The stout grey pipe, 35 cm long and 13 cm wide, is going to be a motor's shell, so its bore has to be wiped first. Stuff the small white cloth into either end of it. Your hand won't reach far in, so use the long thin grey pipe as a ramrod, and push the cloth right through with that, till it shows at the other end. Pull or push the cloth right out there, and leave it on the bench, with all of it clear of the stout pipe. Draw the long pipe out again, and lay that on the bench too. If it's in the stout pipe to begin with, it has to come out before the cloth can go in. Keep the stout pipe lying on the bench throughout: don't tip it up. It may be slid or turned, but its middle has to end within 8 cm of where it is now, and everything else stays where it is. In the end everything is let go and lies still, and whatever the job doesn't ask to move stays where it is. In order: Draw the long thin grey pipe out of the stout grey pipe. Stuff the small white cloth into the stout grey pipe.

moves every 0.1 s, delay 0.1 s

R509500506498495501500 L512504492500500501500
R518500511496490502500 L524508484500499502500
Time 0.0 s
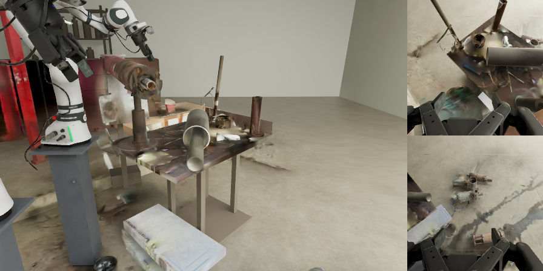C519 R434524393549587503506500400089e282478395 L424527643548588501503499400089e313453553

R519499511496490502500 L524508484
R526498513496488502500 L532510480
R530497514495486503500 L536511478499498502500
R534496515494484503500 L540512475499497502500
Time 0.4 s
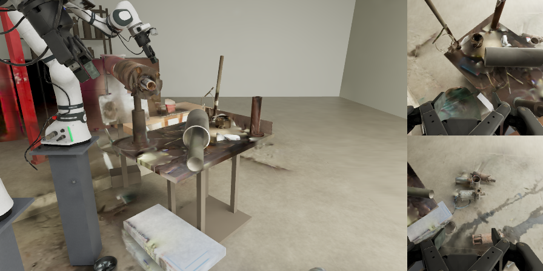C519 R438525397547588505515498401089e287474392 L430530638546589501503500400089e316452553

R528496511495488502500 L532509480499497501500
R530498512495487502500 L534509480499497501500
R531500513495486502500 L535510479499497501500
R534501516495484503500 L540510475499497501500
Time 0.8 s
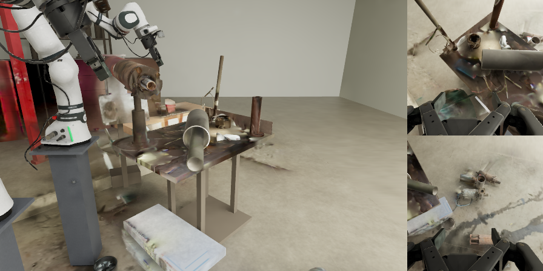C519 R445525402544590507527494404089e296466389 L439533632543590502504500400089e321451555

R528500512496487502500 L533508480
R531502514496487502500 L534508480499497501500
R532504517496486502500 L536508480498497501500
R535506521496484502500 L542508477498497502500
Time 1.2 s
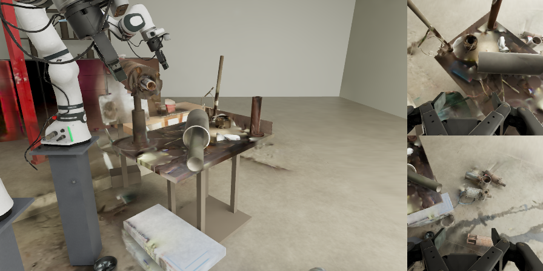C519 R452527407540591509540492409089e306460387 L447537625541591502505500400089e326450555

R529504517497487501500 L535505483
R531506519497486501500 L538506482499497501500
R532508522498485501500 L540507481499497501500
R534510527498483501500 L544508478499497502500
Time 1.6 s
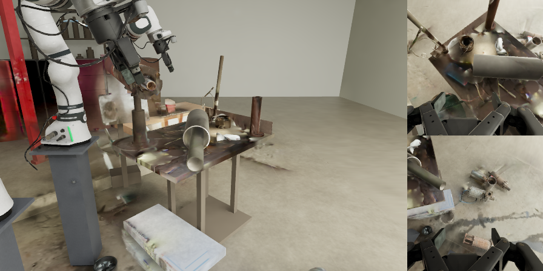C519 R459530413537592511552489415089e317455387 L456540619539592502507500400089e332449557

R528507521499487501500 L537506483
R529510524500487501500 L538507483
R531512526500486501500 L540508482500497502500
R533515531500483501500 L544509478500497502500
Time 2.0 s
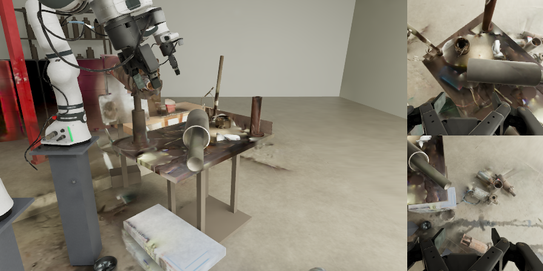C519 R464533419534593513562489422089e326452387 L464543613537593502508499400089e339449558

R528511524500487501500 L536506483500497502500
R528514525500487501500 L537508484500498502500
R529516527501486501500 L538511485500497502500
R530519532501485501500 L542513482501497503500
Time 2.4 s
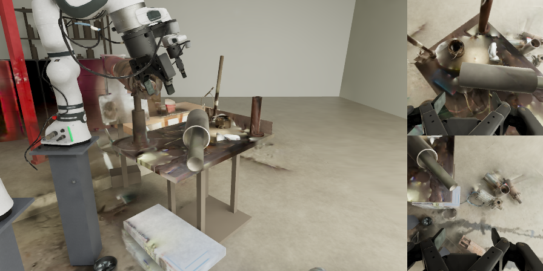C519 R471539428529594518573490432089e338450390 L474547606535594501510498400089e347449559

R525514524501488500500 L535510486501498502500
R526516526501488500500 L537513484501498503500
R525518528502487500500 L537517484501497503500
R527521532502485500500 L540520482501497503500
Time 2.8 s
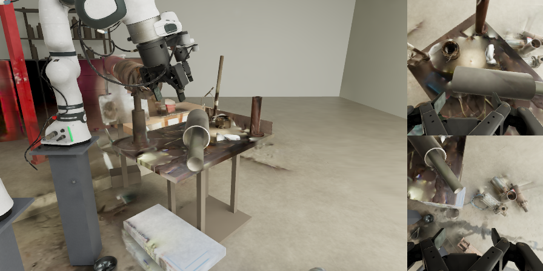C519 R476545436525594522581492442089e349449395 L482551601533595502511498401089e355451559

R523516524501489499500 L534515486501498502500
R523518526501489499500 L534519486501498502500
R523520528502488499500 L535522487501497503500
R523523533503486499500 L537526484501497503500
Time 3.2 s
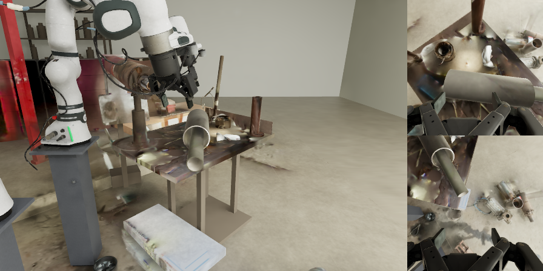C519 R480552444520594526588494452089e358450401 L490557595530595502512498401089e364453560

R521518524502490499500 L532520488501498502500
R521520525502490499500 L532523487501498502500
R520522528503489499500 L532526488501497502500
R520525533504487499500 L534531486501497503500
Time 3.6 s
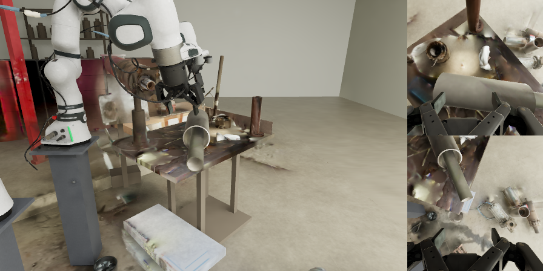C519 R484559452516594530592497462089e366452407 L497565591527596502514498401089e373457560

R517519526503490499500 L529524489501498502500
R516522528503490499500 L530526488501498502500
R515523531504489499500 L531528488501497502500
R515526535505488499500 L534532486501497503500
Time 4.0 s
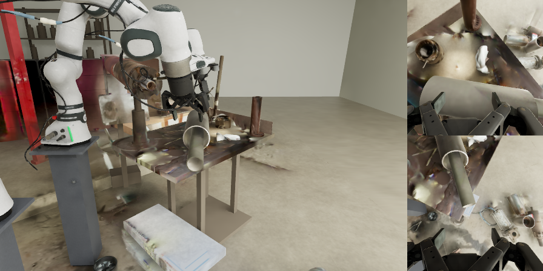C519 R486567460512593534596498471089e373455413 L503574587523597502516498401089e382462560

R514520526503491499500 L529524489501498502500
R513522526504491499500 L530527489501498502500
R513524528505490499500 L531529488501498502500
R512527532506489499500 L533532486501497503500
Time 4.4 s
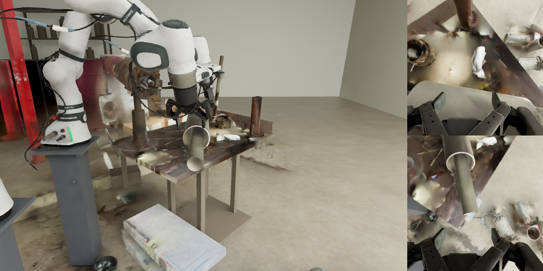C519 R488575469509592538598499480089e380459419 L509582583521598502517498402089e390468560

R511520525505491499500 L527525489501498503500
R511522526505491500500 L525522490501498503500
R510521526506492500500 L521518492501498503500
R509520527506492500500 L518514493501498503500
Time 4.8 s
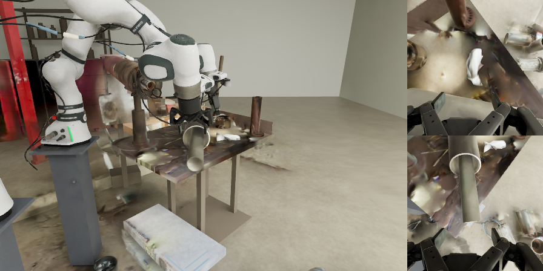C519 R489583477505591542599499489089e386463423 L515591579520598502519498402089e397474559

R508519525506492500500 L516512494501498503500
R507513519505493500500 L513509495501499503500
R507510516505494500500 L509505497
R507506514504495500500 L506502499
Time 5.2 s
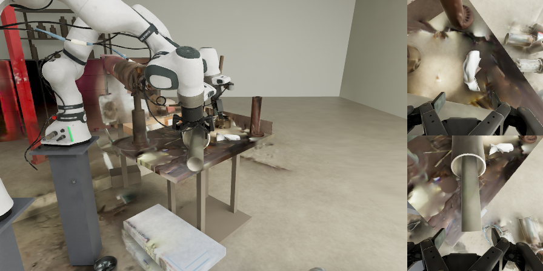C519 R489589482503589545600500494089e390467426 L518594578519598502520499402089e400478559

R506504513504496500500 L504499499
R505504512504496500500 L503498499
R505503512504496500500 L503498499
R504503511504496500500 L503499499
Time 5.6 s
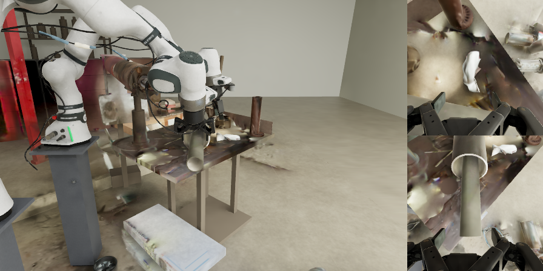C519 R490592486501589546600500498089e393470428 L519595577518598503520499402089e401479559

R505503511504496500500 L502500499
R504502510504497500500
R504500507504497500500
R504498505503498500500
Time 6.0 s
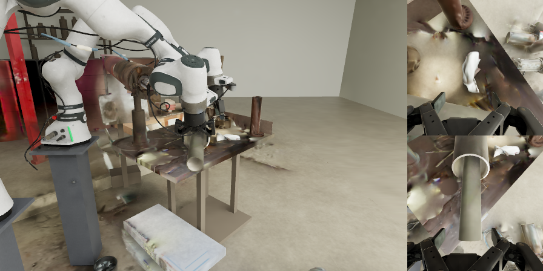C519 R490594488500588547600500500089e394471428 L520595577517599503520500402089e402480559

R504497504503498500500
R504496504503498500500
R503496504503498500500
R503496503
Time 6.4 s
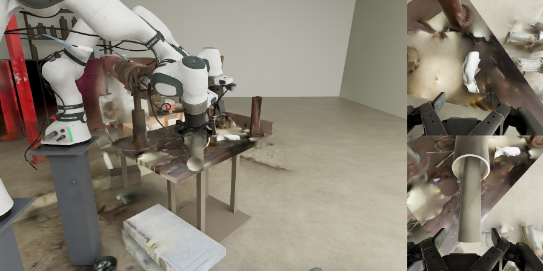C519 R491594488499588548600500501089e395472428 L520595577516599503520500402089e402480559

R502498501
hold
hold
hold
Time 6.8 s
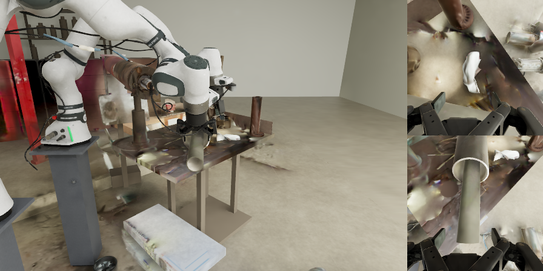C519 R491593489499587550600500502089e396472428 L520595577516599503520500402089e402480559

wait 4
R499508512502501500500
R499517523504501500500
R499526533505501500500
R501532537505502499500
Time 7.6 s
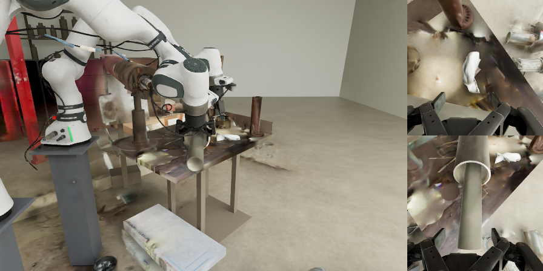C519 R490595493498585553600501502089e397474429 L520595577516599503520500402089e402480558

R504534537505502498500
R505534537505502498500
R506532535505502498500
R508528531505502498500
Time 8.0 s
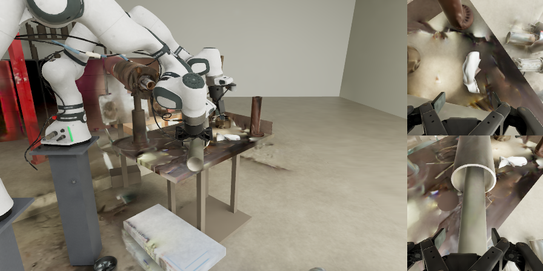C519 R488604505497581558600502502089e401480432 L520595577516599503520500402089e402480558

R508520521503502498500
R509517517501502498500
R508515514
R507514514
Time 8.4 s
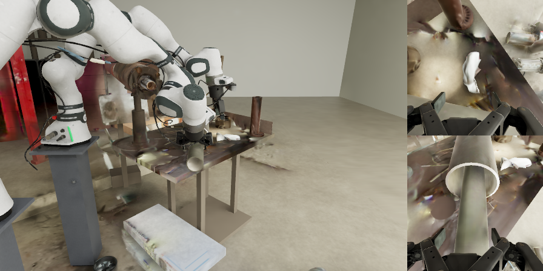C519 R488610511497579561600502501089e404486435 L520595577517599503520500402089e402480558

R506514513500502498500
R506512510
R506511508
R505510506
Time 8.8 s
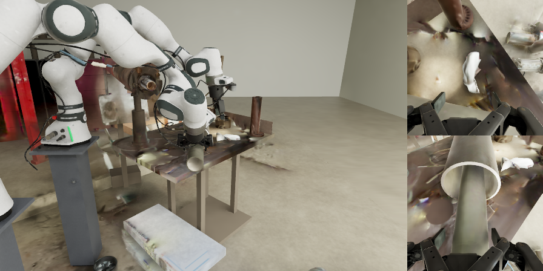C519 R489614516498578562600502501089e406489436 L520595577517599503520500402089e402480558

R505510506499501497500
R504510506499501497500
R504510506499501498500
R504508504498501498500
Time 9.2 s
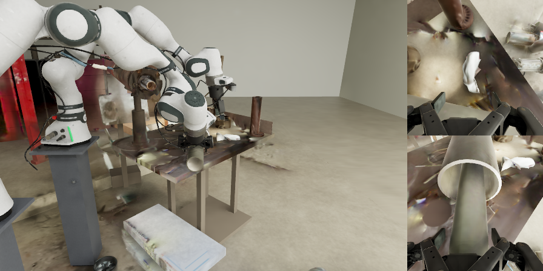C519 R489616518498578563600502501089e407492437 L520595577516599503520500402089e402480558

R504506502498501498500
R504505501498501498500
R503504500498501498500
R503504500498501498460
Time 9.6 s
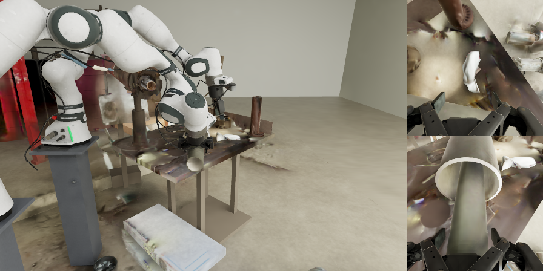C519 R489617518498578563600502501089e407493437 L520595577516599503520500402089e402480558

R502503500498501498460
R501503500498501498460
R500502500498501499460
R501502499499501499460
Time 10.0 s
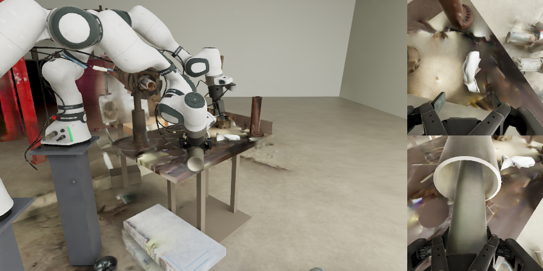C519 R490617518499578562600501500067e407493438 L520595577516599503520500402089e402480558

R500502499499501499460
R500502499499501499460
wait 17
R501493492500501499490
R501484485501501499490
R501482471502501499490
R501480456503500499490
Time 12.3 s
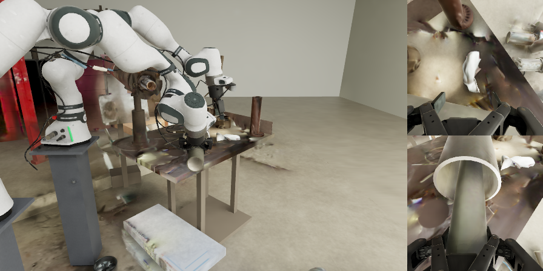C519 R490617518499578562600501500068e408493437 L520595577516599503520500402089e402480558

R500479450504500500490
R499478444503500500490
R496478443503500501490
R494477446503500501490
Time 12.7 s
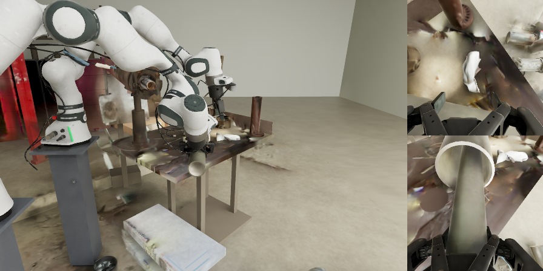C519 R492618506501578563600499500067e408490432 L520595577516599503520500402089e402480558

R493476447504500501490
R493475447504500501490
R493475448504500501490
R493474448504499501490 L501511500
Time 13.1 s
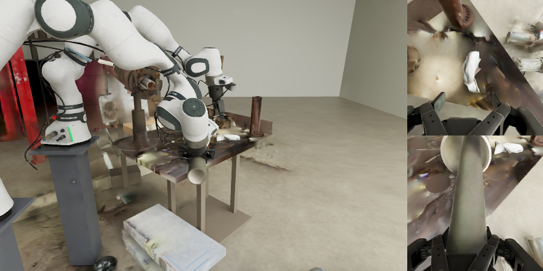C519 R492618492501578562600499500067e409486426 L520595577516599503520500402089e402480558

R493473448504499501490 L501522500500499501500
R492473450504499501490 L502530500500499502500
R492472449504499501490 L504541500499498503500
R492471449504499501490 L506547500499498503500
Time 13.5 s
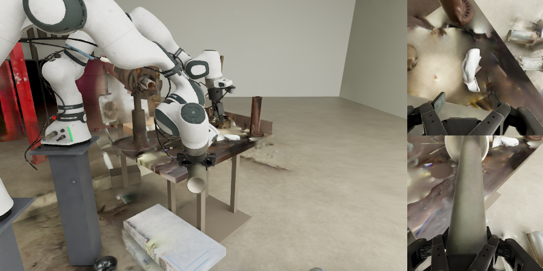C519 R492619477501578563600499499067e409484420 L518599577515599503520500402089e403481559

R493470451504499501490 L510549500499497502500
R493469451504499501490 L513544500499497501500
R493468451504498501490 L514538500
R493467454504498501490 L514532500
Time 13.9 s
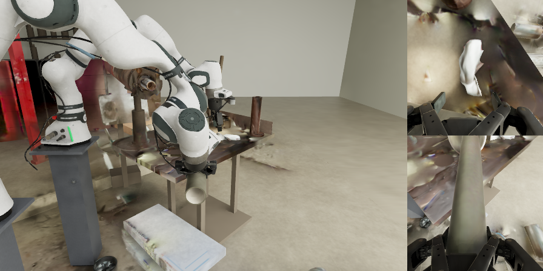C519 R492619462501578562600500499067e410482414 L517612577511599503520501402089e407488559

R492466454505498501490 L514527500
R492465454505498500490 L513524500
R492464456505498500490 L513523500
R493463456505498500490 L512517500
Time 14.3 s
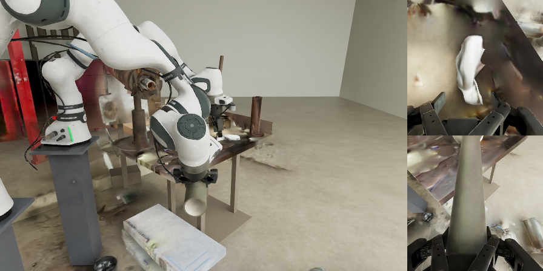C519 R493620447501578562600500499067e410482408 L518619577511599503521501402089e410492559

R493463456505498500490 L511512500
R492462457506498500490 L511507500
R492462456506498500490 L511505500
R493462456506498500490 L510504500
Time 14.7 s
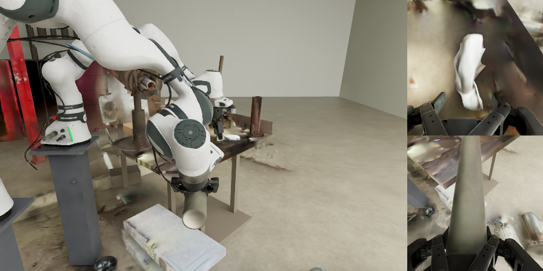C519 R493620434501579562600500498067e410481404 L518622577511599503521501402089e411494559

R494461456506498500490 L509505500
R495461457506498500490 L507505500499498500460
R497461457506498500490 L505504500500498500460
R498461458507498500490 L503502501500499500460
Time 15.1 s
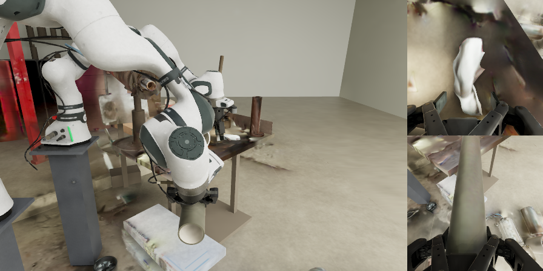C519 R492620419501579561600501498067e410481398 L520622577512599503521500402085e412496559

R499462458507498499490 L501500501500499501460
R500463462507498499490 L499499500500499501460
R501465467507498500490 L497500500500500501460
R501467474507498500490 L496501499500500501460
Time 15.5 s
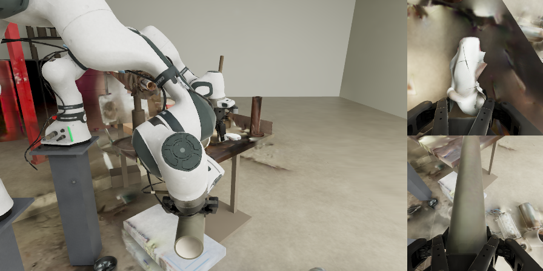C519 R491618403501579562600500498067e410481392 L521623577513599503523500403054e412497559

R501468484506498500490 L496500499500500501460
R501469488506498500490 L496500499
R500468492506497500490 L496500499
R499467494507497500490 L496500499
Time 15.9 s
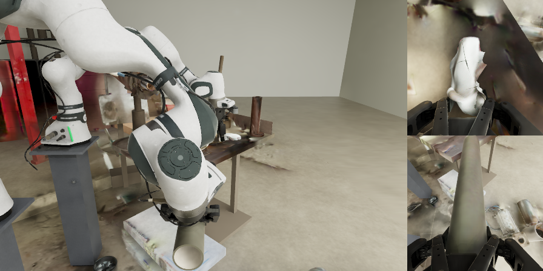C519 R492618395502579561600500497067e410482389 L521623577513599503523500403054e412497559

R498467496507497500490 L496500499
R498466497508498500490 L496500499
R499464497508498500490 L497500499
R500462496508498500490 L497500500
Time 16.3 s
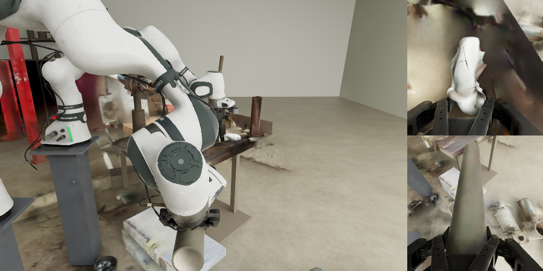C519 R491619392501580560600500498067e411483388 L521623577512599503523500403054e412497559

R500462497508498500490 L497500500
R500462499508498500490 L497500500
R500463502509498500490 L498500500
R499463505509498500490 L498500500
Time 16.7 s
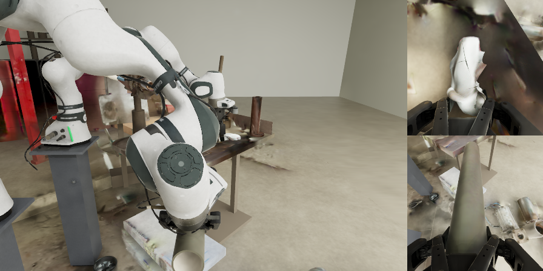C519 R492618390501580560600500498067e411484387 L521623577512599503523500403054e412497559

R499463506508498500490 L498500500
R499463506508498500490
R499463506508498500490
R498465506508499500490
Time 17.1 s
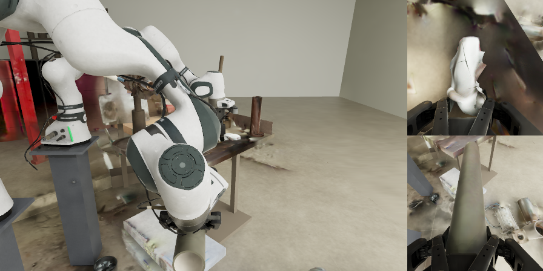C519 R492617389500579561600500499067e411484386 L521623577512599503523500403054e412497559

R495471507507499500490
R492480509505499501490
R491491511503499502490
R491500510
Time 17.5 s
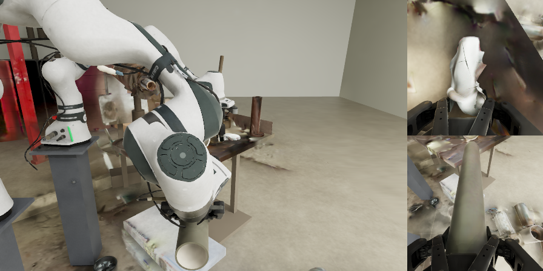C519 R493609388501576565600499500067e408482385 L520623577511599503523500403054e412497559

R493505508
R496506505
R499504502
R503502499
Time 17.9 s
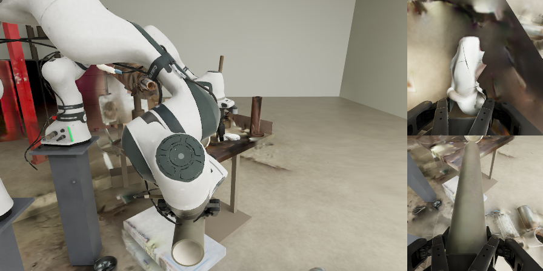C519 R491609391499575567600501501067e408481385 L520623577511599503523500403054e412497559

R504500498
R504500497
R504500497
R504500498
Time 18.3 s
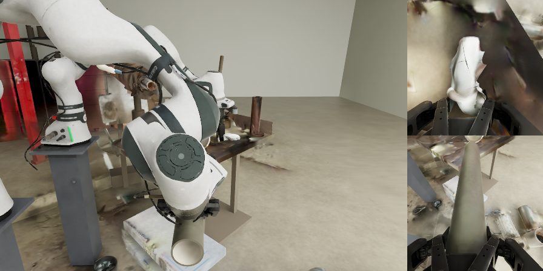C519 R491609391499575566600501501067e408481385 L520623577511599503523500403054e412497559

R503500499
R502499499
R502499500
hold
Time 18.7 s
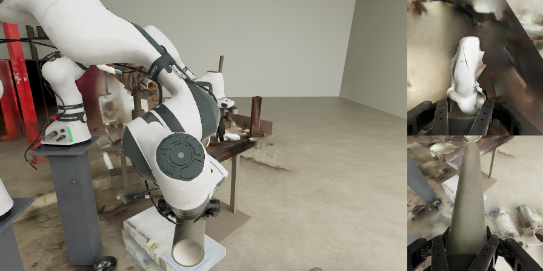C519 R491609391500575566600500500067e408481385 L520623577511599503523500403054e412497559

hold
hold
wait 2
L503485500
L505469500
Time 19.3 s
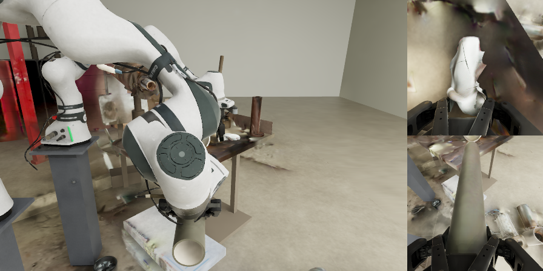C519 R492609391500575566600500500067e408481385 L520623577511599503523500403054e412496559

L509453487501495499490
L511441473501489499490
L508444460501485500490
L506453454502483501490
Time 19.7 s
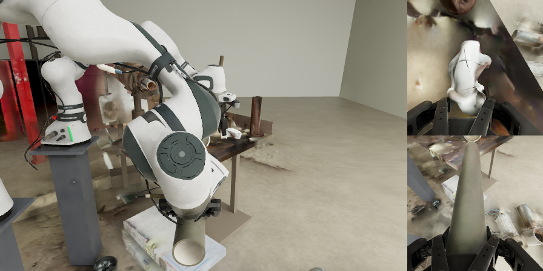C519 R492609391500575566600500500067e408481385 L524613574514599505530500404054e410493556

L504464456502483501490
L502474458503482501490
L501480459503481500490
L501483464503483500490
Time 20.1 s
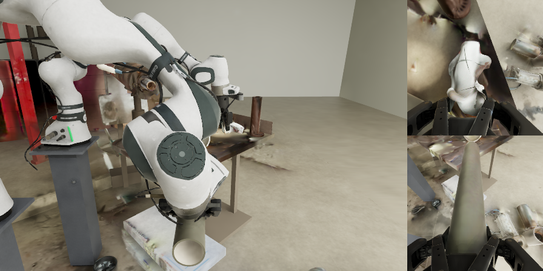C519 R492609391500575566600500500067e408481385 L525604561514599508544501410054e408488548

L501486462503482500490
L500488460503481500490
L501490464503483501490
L501491461504483500490
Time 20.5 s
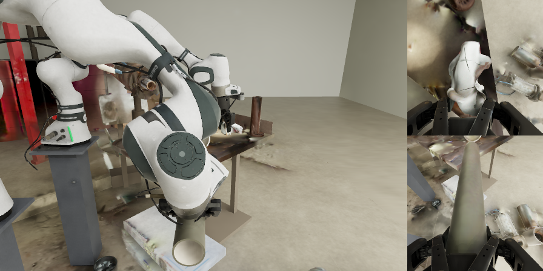C519 R492609391500575566600501500067e408481385 L524602549513598513561502421054e406488540

L503492459504482500490
L505494463504484500490
L505496460504483499490
L505498458504481499490
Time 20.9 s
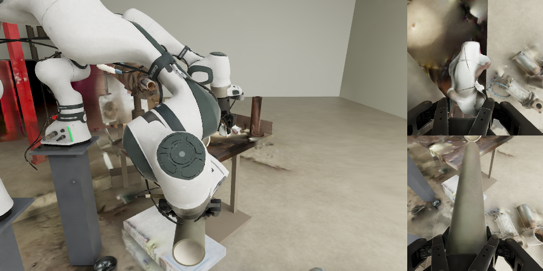C519 R492609391500575566600501500067e408481385 L522600535510598517576503435054e405488532

L506499464504483499490
L502500462505482499490
L498501461505479499490
L500500471504484500490
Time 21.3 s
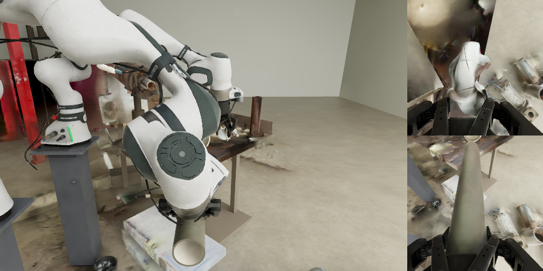C519 R492609391500575566600501500067e408481385 L520600524508597521587504451054e404491525

L494502472504483499490
L489503473504480499490
L478506476505477499490
L470508476505475499490
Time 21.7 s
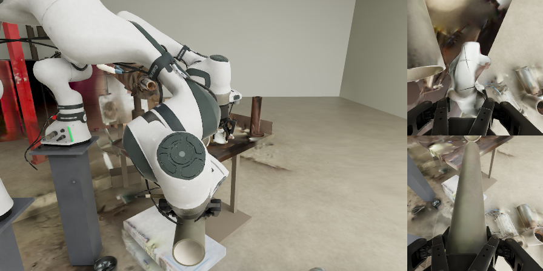C519 R492609391500575566600501500067e408481385 L516602516505596526595504469054e402493519

L463511479504475499490
L459512484503475499490
L466508489502481500490
L468505491501483500490
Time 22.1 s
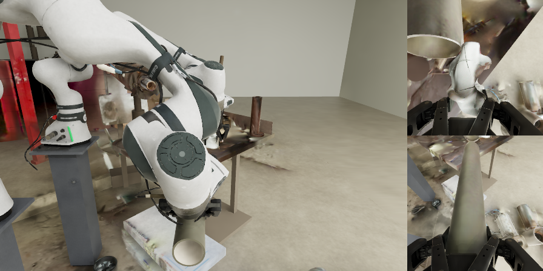C519 R492609391500575566600501500067e408481385 L506606510500595532600502494054e399493513

L470501492500485500490
L471499491499486500490
L474498491499488500490
L480497491499491501490
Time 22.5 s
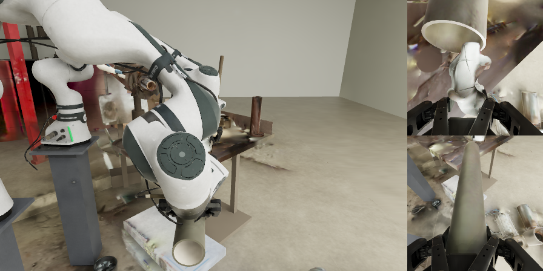C519 R491609391500575566600501500067e408481385 L499609510496594534600500509054e396492510

L483497491499493501490
L485497491498494501490
L486497491498494501490
L486497491498494501490
